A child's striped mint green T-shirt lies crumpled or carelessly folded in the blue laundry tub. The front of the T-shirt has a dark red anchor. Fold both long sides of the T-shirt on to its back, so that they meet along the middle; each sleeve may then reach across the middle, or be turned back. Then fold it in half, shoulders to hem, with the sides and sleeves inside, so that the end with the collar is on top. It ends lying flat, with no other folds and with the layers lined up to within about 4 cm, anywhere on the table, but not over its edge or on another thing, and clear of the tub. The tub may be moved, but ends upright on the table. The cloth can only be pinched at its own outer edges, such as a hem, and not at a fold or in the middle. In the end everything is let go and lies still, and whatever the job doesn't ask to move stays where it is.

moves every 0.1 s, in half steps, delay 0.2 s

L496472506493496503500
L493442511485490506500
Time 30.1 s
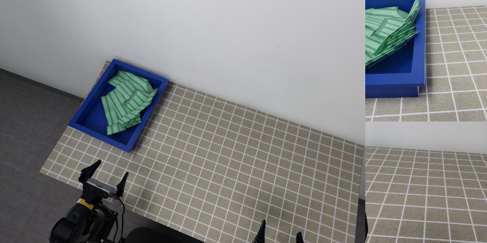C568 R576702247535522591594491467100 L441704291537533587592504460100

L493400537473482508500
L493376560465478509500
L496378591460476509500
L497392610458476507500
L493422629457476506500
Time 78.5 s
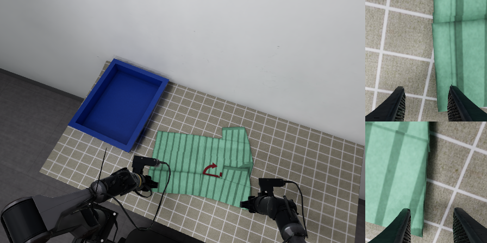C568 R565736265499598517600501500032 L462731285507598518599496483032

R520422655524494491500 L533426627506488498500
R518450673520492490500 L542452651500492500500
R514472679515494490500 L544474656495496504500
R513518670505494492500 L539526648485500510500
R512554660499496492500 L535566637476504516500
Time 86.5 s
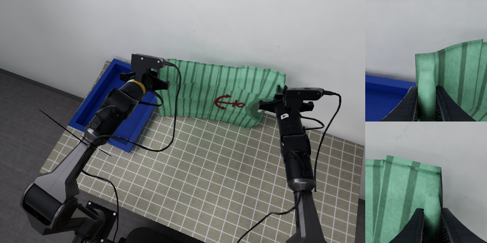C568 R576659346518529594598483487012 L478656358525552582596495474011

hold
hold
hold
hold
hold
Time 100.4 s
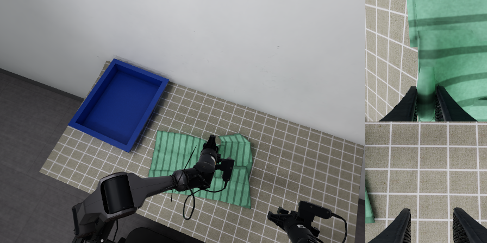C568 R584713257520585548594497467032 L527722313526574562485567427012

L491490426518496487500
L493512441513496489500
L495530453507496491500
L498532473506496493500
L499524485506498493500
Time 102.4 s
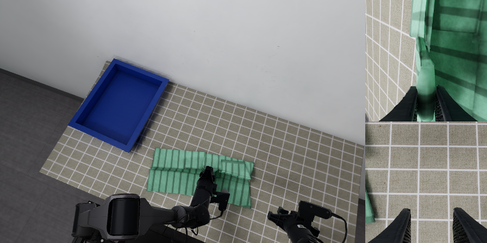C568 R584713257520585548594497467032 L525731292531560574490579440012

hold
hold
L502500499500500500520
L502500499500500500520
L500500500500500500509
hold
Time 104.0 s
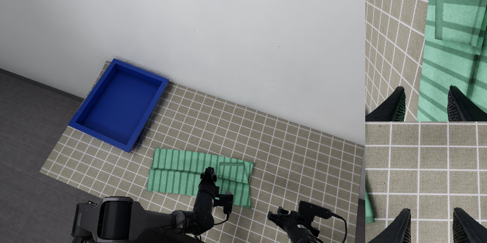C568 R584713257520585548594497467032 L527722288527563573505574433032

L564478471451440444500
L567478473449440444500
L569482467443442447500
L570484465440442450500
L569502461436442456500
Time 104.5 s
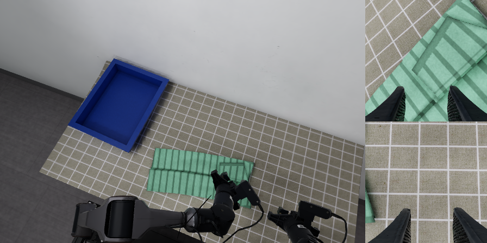C568 R584713257520585548594497467032 L541713282528574561559537428032

L569518461434442461500
L568544464430440469500
L568562466428440474500
L568578470426440479500
L566588471423440482500
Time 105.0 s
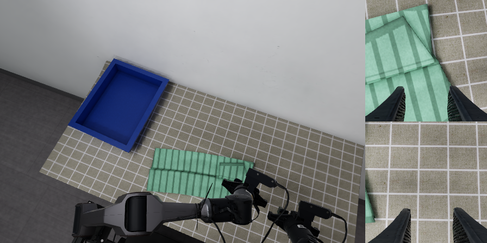C568 R584713257520585548594497467032 L556713276531588537589488456032

L554578478436452488500
L540562483450462491500
L524534489470478494500
L513514495485490495500
L508504499494496496500
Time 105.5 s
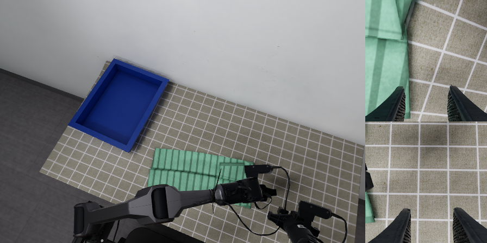C568 R584713257520585548594497467032 L566728273531595508595469499032

L506502500
L507502502
L507502502
L505502502
L503502503
hold
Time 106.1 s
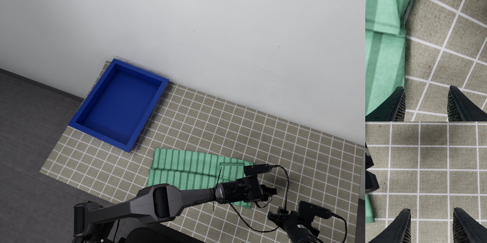C568 R584713257520585548594497467032 L567729273532595505595468503032

hold
hold
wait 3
L491510488501504508500
L483520477499508515500
L479532472500510517500
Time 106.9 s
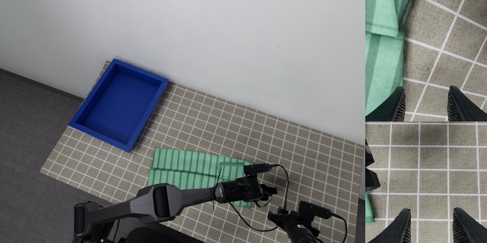C568 R584713257520585548594497467032 L567729273532595505594468504032

L477538468500512517500
L486538475501510513500
L490540485501508508500
L492532490500504506500
L495524493
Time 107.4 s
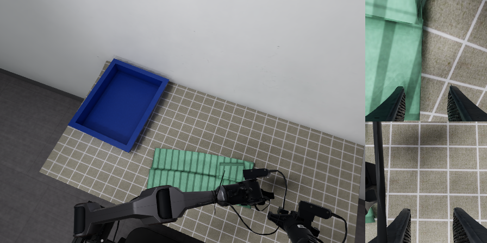C568 R584713257520585548594497467032 L565736270525597503597475501032

L495524493
L495522493
L493522494
L493522494
L493522492
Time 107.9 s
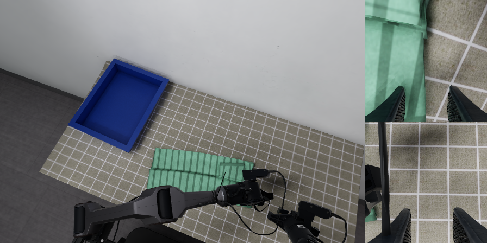C568 R584713257520585548594497467032 L565736270525597503597475500032

L493522492
L493522492
L493520494
L493522494501504504468
L493522492501504504468
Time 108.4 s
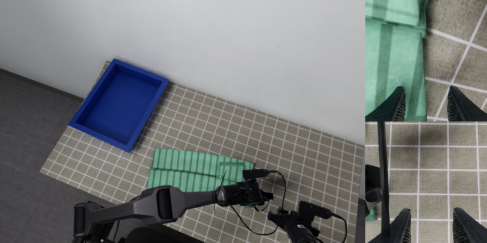C568 R584713257520585548594497467032 L565736270525597503597475500032

L495518493501504504484
L493518494500502504488
L492516495500502506488
L492516495500502506488
L492514497
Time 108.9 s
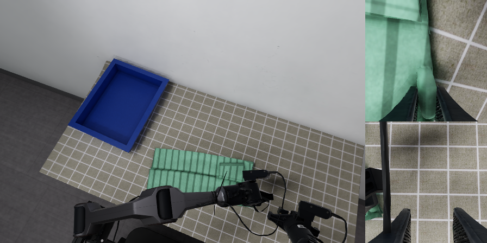C568 R584713257520585548594497467032 L565737269526597503597474500012

L494514496
L494512496
L494514496
L494514496
L494512496
L494512496
L492514497
L489488498497502499490
L484462497494502496490
L472420500491502488490
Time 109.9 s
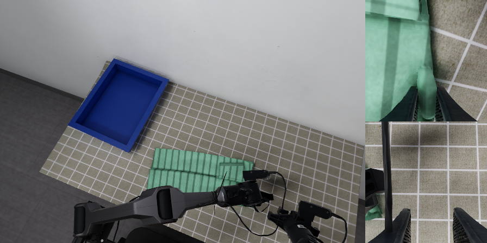C568 R584713257520585548594497467032 L565737269526597503597474499012

L470378505488500481490
L464344513490498467490
L463328520495496459490
L448336522496496456490
L438346522497496458490
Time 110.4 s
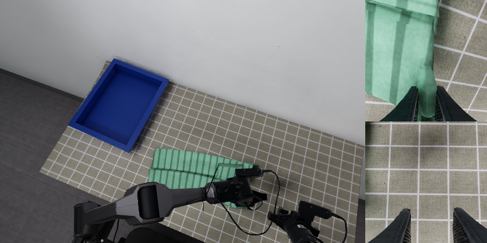C568 R584713257520585548594497467032 L556724268530595496595470498012

L422362525497496458490
L414370526499496458490
L400390525498498460490
L391404522497500465490
L385422524500498466490
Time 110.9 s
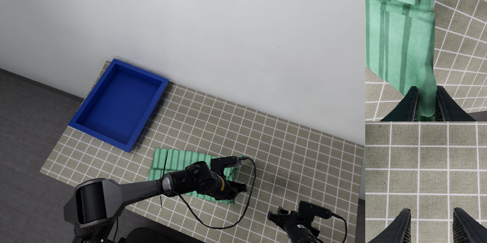C568 R584713257520585548594497467032 L537702271549587493587451501012

L382432528502496465490
L380448528504496464490
L378460529504496466490
L383490525503498473490
L387516519501502480490
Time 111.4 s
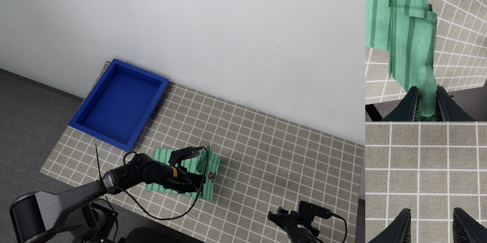C568 R584713257520585548594497467032 L513693274562578491578438503012

L396540514503502484490
L401552514507502485490
L413566514508502486490
L421574513507502489490
L429582516507502491490
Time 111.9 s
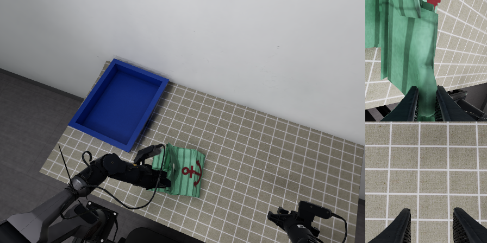C568 R584713257520585548594497467032 L485704279569572491572431506011

L431590520507502491490
L447572518510502492490
L461552515508502493490
L478528515509500496490
L491510516507498497490
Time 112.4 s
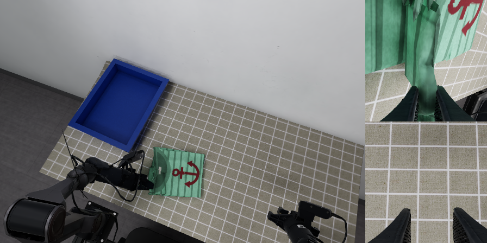C568 R584713257520585548594497467032 L470723280572569490570428505011

L500496517507496497490
L502492516506496498490
L501492515506496498490
L501492515506496498490
L501492513
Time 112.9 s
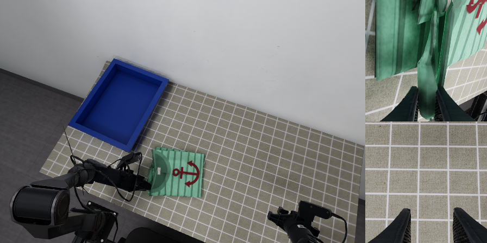C568 R584713257520585548594497467032 L468727280572569490569428504011

L502494510
L501496508
L500496506
L500498504
hold
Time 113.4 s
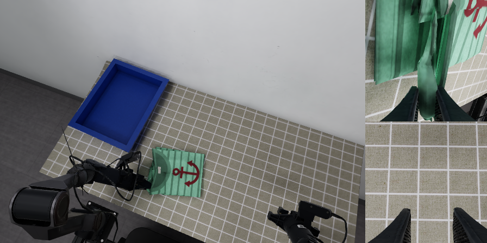C568 R584713257520585548594497467032 L468726281573568492569427504011

hold
hold
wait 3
L502500499498502501530
L502500499498500501530
L501500497498500501521
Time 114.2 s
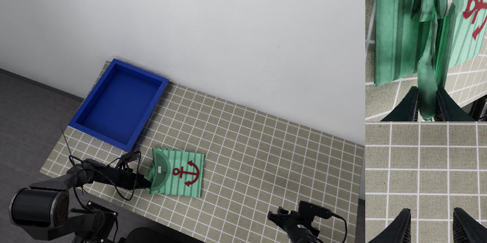C568 R584713257520585548594497467032 L468726282573568493569427503015

L500500496
L500500496
L500500496
hold
L493488498497500499500
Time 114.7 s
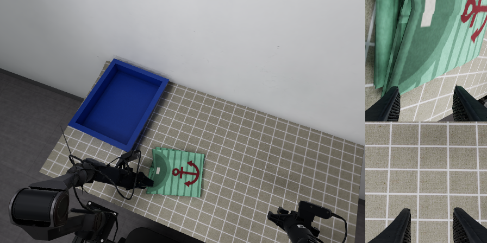C568 R584713257520585548594497467032 L468726282573568493569427504040

L485474499497498497500
L471454509507504502500
L461442517521512509500
L455432528546522521500
L456428536563530530500
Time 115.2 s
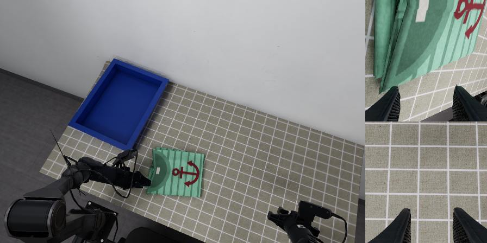C568 R584713257520585548594497467032 L465721283572569494569428501040

L469414535575532529500
L480402533579532528500
L505388513577534518500
L522380496574536510500
L527402486556530502500
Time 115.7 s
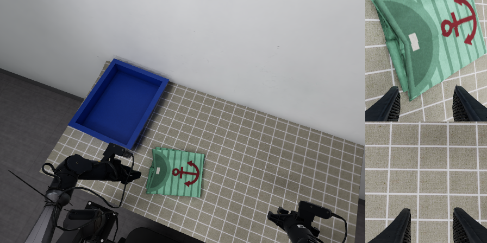C568 R584713257520585548594497467032 L459703288560579516575453454040

L525424482540522498500
L515458490523512498500
L507480497512504498500
L502490506
L501494508
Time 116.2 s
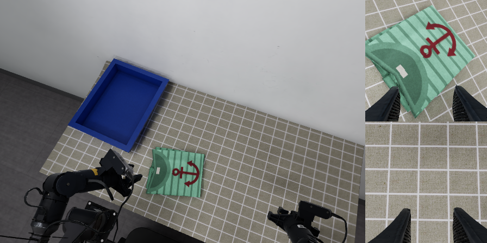C568 R584713257520585548594497467032 L464687283563572530564473428040

L501494508
L501494508
L501494508
L500496506
L500496504
L501496504
hold
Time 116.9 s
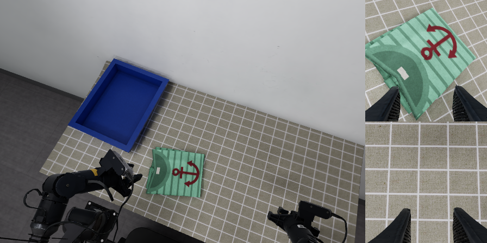C568 R584713257520585548594497467032 L464686284563571531565474428040

hold
hold
hold
hold
hold
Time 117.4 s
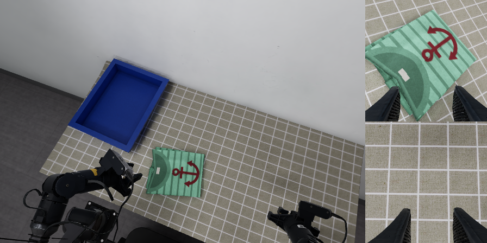C568 R584713257520585548594497467032 L464686284563571532565475428040

hold
hold
hold
hold
hold
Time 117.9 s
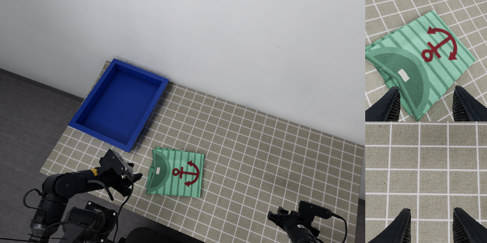C568 R584713257520585548594497467032 L464686284563571532565475428040

hold
hold
hold
hold
hold
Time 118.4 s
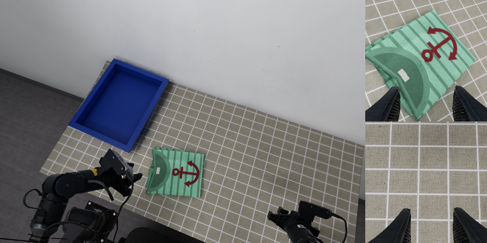C568 R584713257520585548594497467032 L464686284563571532565475428040

done
